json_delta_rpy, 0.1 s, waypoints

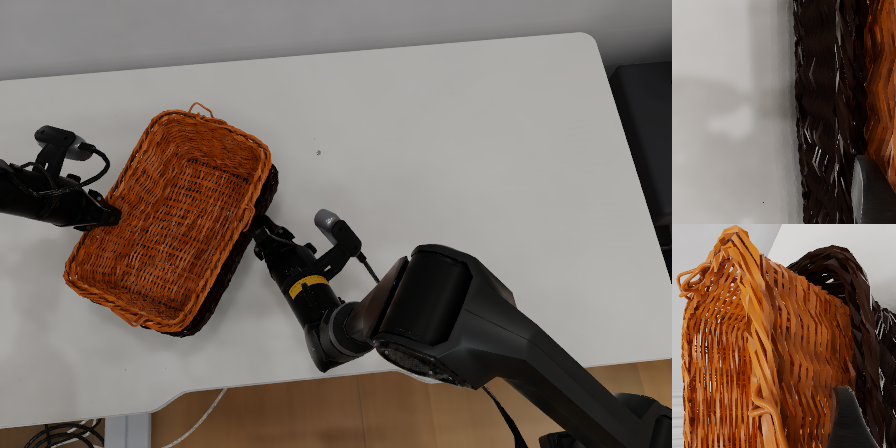R 350 50 108, 84 34 -41, -25 -43 -87, 31. L 392 275 126, 13 -42 -90, -48 -82 31, 13. Camera 10 -6 949, 37 -4 -93, -11 -99 0

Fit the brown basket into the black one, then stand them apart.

{"right": {"position": {"x": 12.5, "y": 24.4, "z": -14.4}, "rotation": {"roll": -1.3, "pitch": 1.1, "yaw": 0.3}}, "left": {"position": {"x": 0.2, "y": 2.0, "z": 0.0}, "rotation": {"roll": 0.8, "pitch": 0.2, "yaw": 0.4}, "grip": 0.00}}
